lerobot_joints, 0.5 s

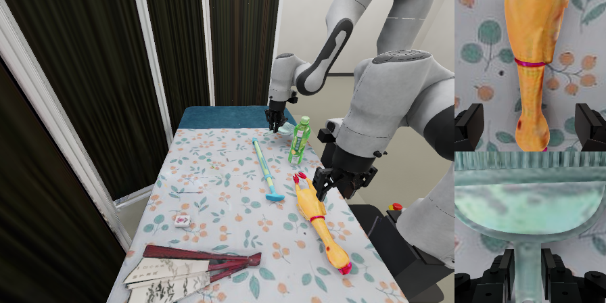R joints -2 -2 2 -158 0 156 100, 390 -250 81, 0 0 -100, -58 82 0, 20. L joints -12 -31 14 -168 10 137 29, 319 249 165, 0 0 -100, -99 -15 0, 66. Camera 580 596 550, 4 -81 -59, -100 -5 0
{"right_j1.pos": -1.6, "right_j2.pos": -1.9, "right_j3.pos": 1.6, "right_j4.pos": -158.2, "right_j5.pos": -0.3, "right_j6.pos": 156.2, "right_j7.pos": 100.0, "right_grip.pos": 24, "left_j1.pos": -11.7, "left_j2.pos": -30.9, "left_j3.pos": 13.8, "left_j4.pos": -167.9, "left_j5.pos": 10.4, "left_j6.pos": 137.1, "left_j7.pos": 28.5, "left_grip.pos": 78}

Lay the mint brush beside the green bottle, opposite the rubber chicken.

{"right_j1.pos": -3.1, "right_j2.pos": 2.7, "right_j3.pos": 0.1, "right_j4.pos": -160.4, "right_j5.pos": -0.4, "right_j6.pos": 162.9, "right_j7.pos": 102.2, "right_grip.pos": 0, "left_j1.pos": -11.7, "left_j2.pos": -30.9, "left_j3.pos": 13.8, "left_j4.pos": -167.9, "left_j5.pos": 10.4, "left_j6.pos": 137.1, "left_j7.pos": 28.5, "left_grip.pos": 77}
